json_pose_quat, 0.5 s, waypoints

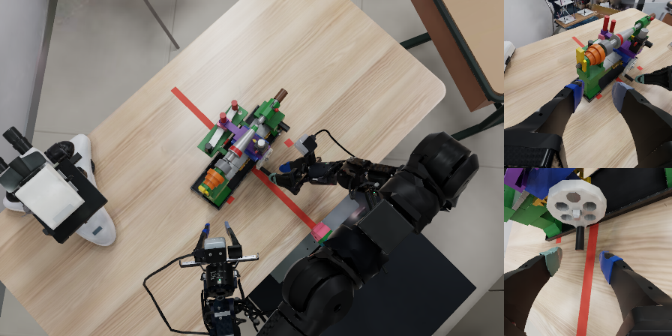R 246 -20 48, 68 54 -50, 13 -76 -64, 45. L 231 188 213, 73 -59 -34, -62 -78 1, 33. Camera 67 239 1402, 17 -16 -97, -69 -72 0
{"right": {"position": [0.246, -0.020, 0.048], "rotation": [0.342, -0.863, 0.072, -0.365], "gripper": 0.045}, "left": {"position": [0.231, 0.188, 0.213], "rotation": [0.194, 0.773, -0.268, 0.542], "gripper": 0.033}}

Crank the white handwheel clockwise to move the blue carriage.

{"right": {"rotation": [0.342, -0.863, 0.073, -0.366]}, "left": {"position": [0.222, 0.222, 0.216], "rotation": [0.201, 0.754, -0.264, 0.567]}}
